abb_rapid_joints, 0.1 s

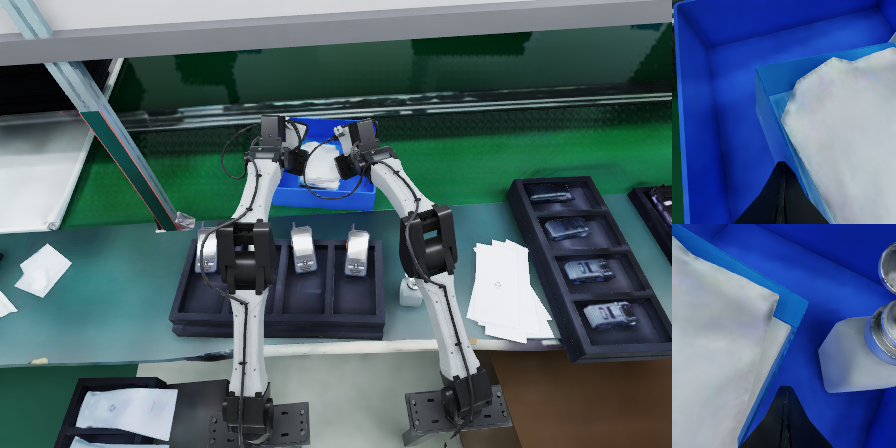R joints 14 148 136 -32 -5 -8, 643 -30 95, 67 26 -69, 40 -92 4, 0. L joints -7 143 134 -37 11 14, 642 106 124, 66 -26 -70, -40 -92 -4, 0. Camera -109 39 889, 56 -3 -83, -8 -100 -2
T_ROB_R: MoveAbsJ [14.1,147.8,135.8,-32.4,-5.0,-8.0], vmax, fine, tool0;
T_ROB_R: g_MoveTo 0.0;
T_ROB_L: MoveAbsJ [-6.9,142.6,133.9,-36.7,10.5,13.6], vmax, fine, tool0;
T_ROB_L: g_MoveTo 0.0;

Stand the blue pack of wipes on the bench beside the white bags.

T_ROB_R: MoveAbsJ [15.2,139.1,131.4,-29.9,-8.9,-7.0], vmax, fine, tool0;
T_ROB_L: MoveAbsJ [-8.1,137.7,132.2,-35.4,14.9,12.4], vmax, fine, tool0;
